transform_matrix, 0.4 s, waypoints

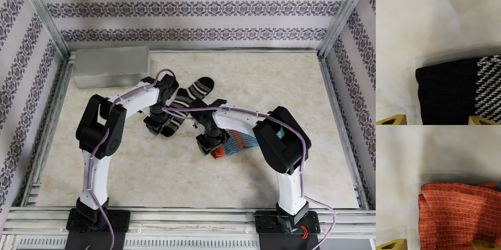R 261 -71 19, -1 -1 -100, 54 -84 0, 36. L 343 120 25, -1 2 -100, 81 -59 -1, 36. Camera -176 -5 966, 49 2 -87, 1 -100 -2
right matrix: 0.840 0.542 -0.008 0.261 0.542 -0.840 -0.010 -0.071 -0.012 0.004 -1.000 0.019; gripper: 0.036
left matrix: 0.591 0.807 -0.005 0.343 0.807 -0.591 0.018 0.120 0.011 -0.015 -1.000 0.025; gripper: 0.036

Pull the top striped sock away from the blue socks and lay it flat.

right matrix: 0.840 0.543 -0.009 0.261 0.543 -0.840 -0.005 -0.071 -0.010 -0.001 -1.000 0.018; gripper: 0.000
left matrix: 0.591 0.807 -0.006 0.342 0.807 -0.590 0.018 0.119 0.011 -0.016 -1.000 0.025; gripper: 0.000
